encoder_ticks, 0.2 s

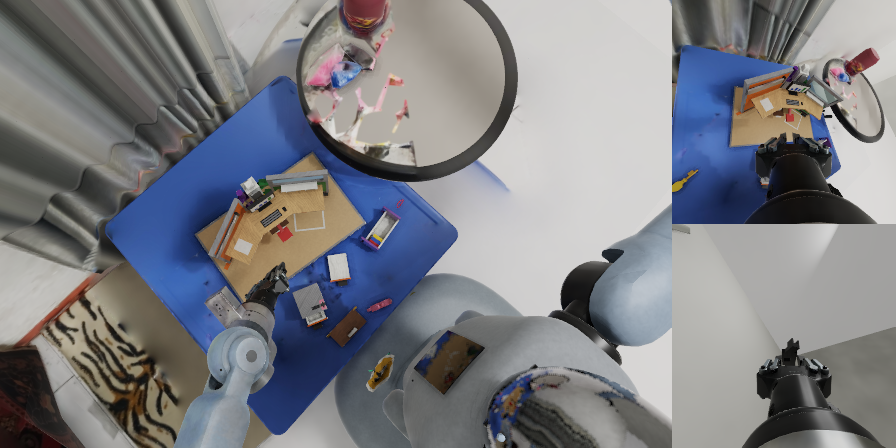R joints 47 -8 -59 85 43 19 59, 339 -791 920, 16 -54 83, -93 -37 -6, 36. L joints -17 -29 73 -118 -127 21 -30, 409 70 182, 28 -50 -82, -26 -86 44, 16. Camera 267 52 1304, 10 -11 -99, -73 -69 0
2584,1962,1378,3015,2532,2268,2719,36,1857,1723,2877,703,606,2292,1710,16

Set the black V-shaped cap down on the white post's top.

2582,1972,1380,3010,2500,2264,2709,0,1857,1723,2877,703,606,2292,1710,16
